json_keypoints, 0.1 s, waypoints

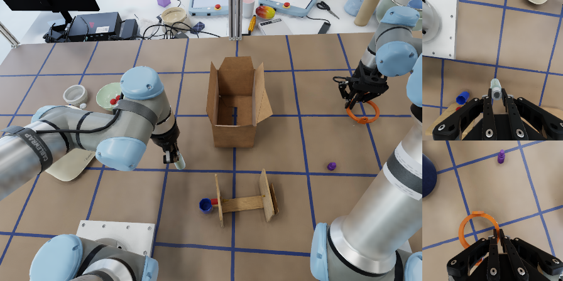R 555 -411 61, -14 4 -99, 28 96 0, 11. L 311 178 139, 0 1 -100, 99 14 0, 27. Camera 1 -2 775, 49 10 -87, 6 -100 -8
{"right": {"points": [572.2, -415.4, 179.7, 551.1, -425.5, 61.0, 559.8, -396.2, 60.9]}, "left": {"points": [310.6, 177.4, 259.3, 333.8, 181.6, 139.4, 287.7, 175.1, 139.3]}}

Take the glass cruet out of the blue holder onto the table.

{"right": {"points": [572.2, -415.3, 180.2, 552.6, -420.7, 61.4, 558.3, -401.0, 61.4]}, "left": {"points": [333.0, 193.7, 243.8, 342.9, 195.7, 123.8, 323.1, 192.7, 123.8]}}
